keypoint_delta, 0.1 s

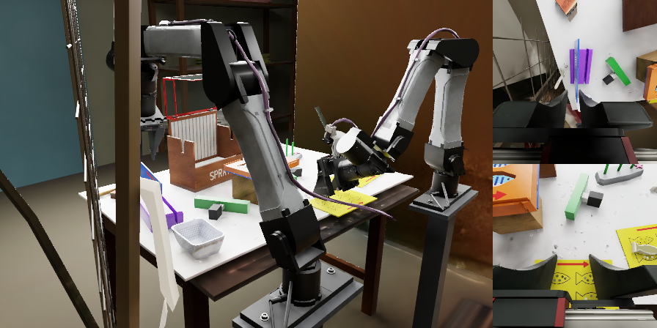R 210 408 1038, -59 42 68, 75 0 66, 69. L -227 256 876, -17 94 30, 88 1 48, 23. Camera 427, 0 31 95, 100 1 0

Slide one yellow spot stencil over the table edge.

R500493499494492499502500503 L496504504508501501500501497
